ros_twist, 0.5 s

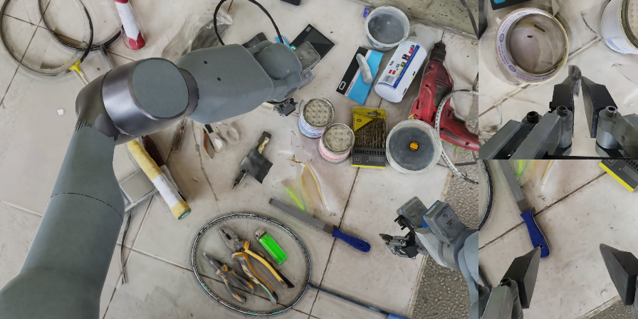R 405 -184 122, 18 40 -90, 89 -46 -3, 56. L 582 110 76, 16 -4 -99, -54 -84 -6, 10. Camera 110 28 1452, 23 8 -97, 34 -94 0

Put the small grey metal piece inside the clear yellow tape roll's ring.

right_twist: {linear: {x: 0.000, y: 0.000, z: 0.000}, angular: {x: 0.00, y: 0.00, z: 0.00}}
right_gripper: {position: 0.057}
left_twist: {linear: {x: 0.074, y: 0.049, z: -0.036}, angular: {x: -0.05, y: -0.17, z: 0.29}}
left_gripper: {position: 0.005}
